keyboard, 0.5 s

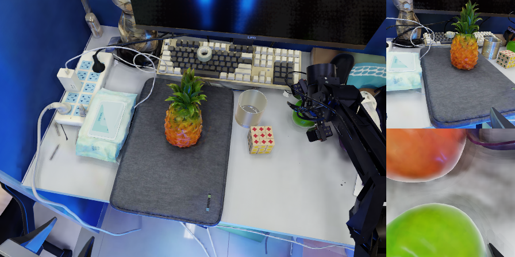R 318 726 438, 18 90 41, 29 35 -89, 88. L -236 598 94, 42 8 90, 90 -11 -41, 88. Camera 764, 0 88 47, 100 0 0

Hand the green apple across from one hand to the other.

R> d2 x50
